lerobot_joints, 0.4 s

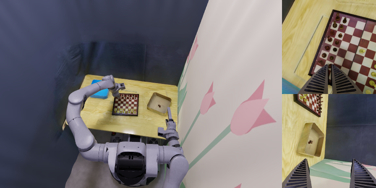R joints -152 16 14 -164 -81 21 25, 369 -254 213, 94 2 -34, 34 2 94, 119. L joints -3 39 103 -82 -42 53 -40, 620 164 49, 18 -13 -97, -93 -34 -13, 7. Camera -187 -29 1333, 55 -1 -83, 2 -100 3
{"right_j1.pos": -152.1, "right_j2.pos": 16.4, "right_j3.pos": 14.4, "right_j4.pos": -163.8, "right_j5.pos": -81.3, "right_j6.pos": 21.4, "right_j7.pos": 25.1, "right_grip.pos": 99, "left_j1.pos": -3.4, "left_j2.pos": 38.6, "left_j3.pos": 103.1, "left_j4.pos": -81.8, "left_j5.pos": -41.6, "left_j6.pos": 52.6, "left_j7.pos": -40.4, "left_grip.pos": 6}

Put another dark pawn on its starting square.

{"right_j1.pos": -152.1, "right_j2.pos": 16.4, "right_j3.pos": 14.4, "right_j4.pos": -163.8, "right_j5.pos": -81.3, "right_j6.pos": 21.4, "right_j7.pos": 25.1, "right_grip.pos": 99, "left_j1.pos": -2.9, "left_j2.pos": 39.2, "left_j3.pos": 103.2, "left_j4.pos": -82.3, "left_j5.pos": -41.2, "left_j6.pos": 51.5, "left_j7.pos": -39.3, "left_grip.pos": 19}
